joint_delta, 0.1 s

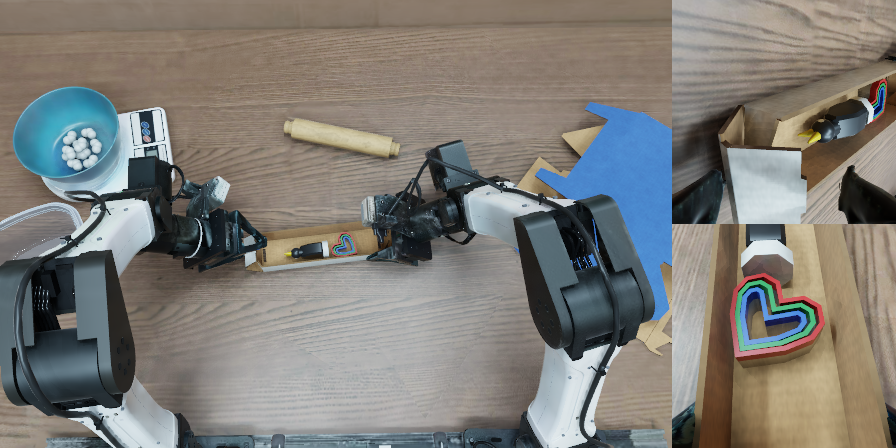R joints 17 118 61 -18 -47 -71, 332 -34 17, -4 75 -66, 100 5 0, 60. L joints 6 107 56 -38 44 -1, 315 164 47, 9 -68 -72, 6 -72 69, 51. Camera 26 22 900, 36 0 -93, -2 -100 -1

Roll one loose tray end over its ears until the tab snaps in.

R500495492503497509501 L492511487504501488501
